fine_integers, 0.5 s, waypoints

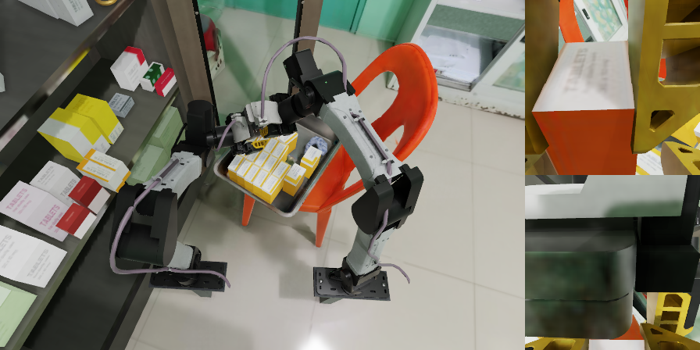R 339 46 263, 12 64 -76, 87 31 40, 25. L 353 47 222, 40 -90 -21, -86 -28 -42, 54. Camera -143 35 895, 47 0 -88, 5 -100 2
33857,4572,26343,-14303,-23240,-9497,2487,35264,4681,22180,14967,-15404,16353,5382

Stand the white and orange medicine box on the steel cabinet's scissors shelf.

33836,4543,26354,-14322,-23256,-9493,1804,36236,4502,22062,15351,-15175,16318,1760
